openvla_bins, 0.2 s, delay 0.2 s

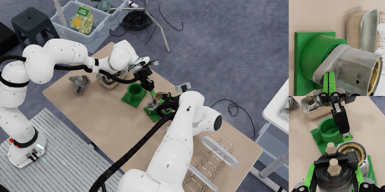R 110 18 1298, -56 -27 79, 82 -34 47, 50. L 51 -12 1458, 52 82 24, 44 -2 -90, 0. Camera 1303, 0 -55 -83

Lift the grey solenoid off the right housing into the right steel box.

156 138 129 89 141 157 28 128 128 128 128 128 128 0
